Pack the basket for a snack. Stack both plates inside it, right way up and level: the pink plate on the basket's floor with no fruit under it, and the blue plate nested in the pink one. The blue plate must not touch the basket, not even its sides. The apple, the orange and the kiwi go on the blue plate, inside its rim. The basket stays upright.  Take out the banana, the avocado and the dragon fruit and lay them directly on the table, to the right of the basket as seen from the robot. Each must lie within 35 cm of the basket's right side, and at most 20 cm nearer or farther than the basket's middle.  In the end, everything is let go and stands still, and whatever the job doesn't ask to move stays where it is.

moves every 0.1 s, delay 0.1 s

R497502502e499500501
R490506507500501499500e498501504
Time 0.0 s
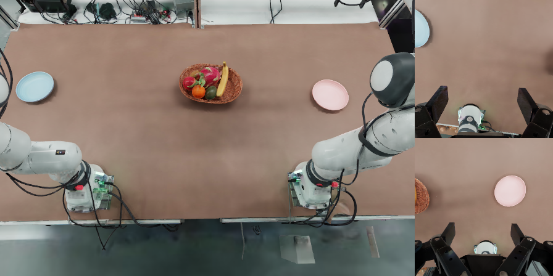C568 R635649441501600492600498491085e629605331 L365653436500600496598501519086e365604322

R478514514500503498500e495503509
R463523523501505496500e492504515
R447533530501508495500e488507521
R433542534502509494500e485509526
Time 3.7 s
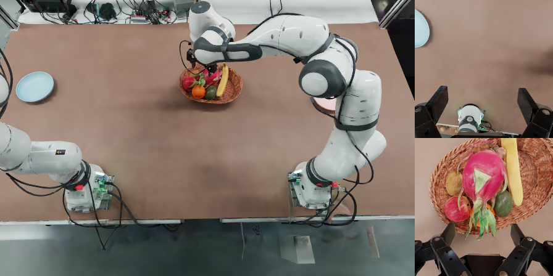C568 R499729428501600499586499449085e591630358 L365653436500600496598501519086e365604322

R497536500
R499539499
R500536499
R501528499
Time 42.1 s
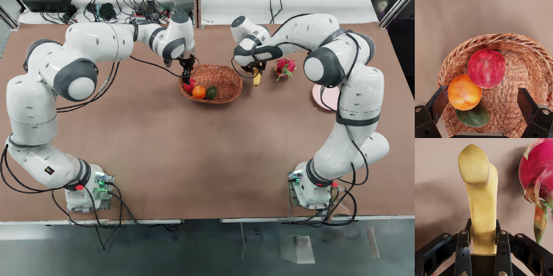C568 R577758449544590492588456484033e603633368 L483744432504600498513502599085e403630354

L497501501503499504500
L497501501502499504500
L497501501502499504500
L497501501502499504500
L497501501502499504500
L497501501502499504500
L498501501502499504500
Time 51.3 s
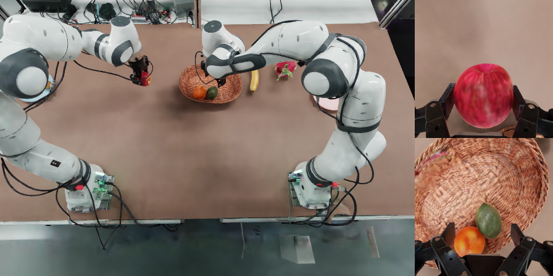C568 R513747426504600500571498429085e593627356 L422745430498600499528501596068e379612341

R500500491499503503500 L453489500501496499490
R503498495499502503500 L454489500501496499490
R503497495499502503500 L455489500501496498490
R503497494499501503500 L455489501501496498490
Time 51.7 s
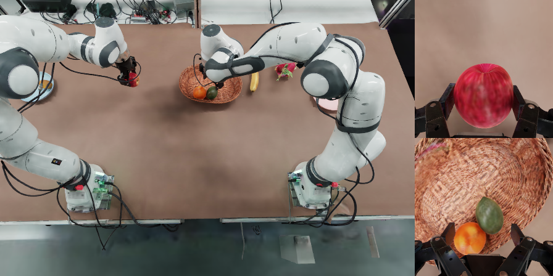C568 R511748424503600501569499428085e593627356 L407746429498600499525502597068e375609338

R502497494499501503500 L454490501502495498490
R502497494499501503500 L454490501502495499490
R503497494499501503500 L454490501502495498490
R503497494499501503500 L455489501501496498490
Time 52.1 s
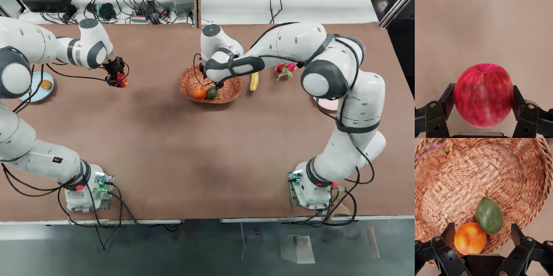C568 R511748424503600501569499428085e593627356 L392746428498600499522502598068e371608336

R503497494499501503500 L455489502501496498490
R503498494499501503500 L454489503502496499490
R503498493499501503500 L455489503502496499490
R504497494 L455490503502496499490
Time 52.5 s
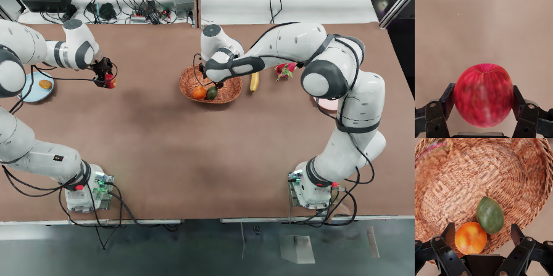C568 R511748424502600501569499428085e593627356 L378747427499600498518502598068e368607334

R504496494 L454490503502496499490
R504495495 L454490503502495498490
R504495495 L454490503502495498490
R504495495 L454490503502496498490
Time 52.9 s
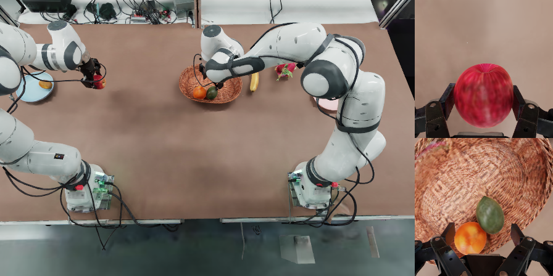C568 R511748424502600501569499428085e593627356 L363747426499600498515502599068e365607334

R504495495 L454490504502496499490
R504495495 L454490504502496499490
R505495495 L454490505502495499490
R505495495 L453491505502495499490
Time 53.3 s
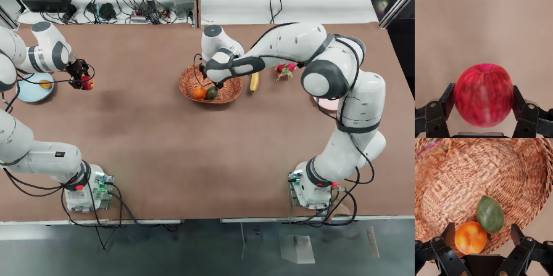C568 R511748424501600500568500427085e593627356 L349747425499600498511502599068e362607334

R503496496 L452491506502496499490
R501497496 L452492508501496499490
R500499497 L451493510501496499490
R500499498 L451494512501496499490
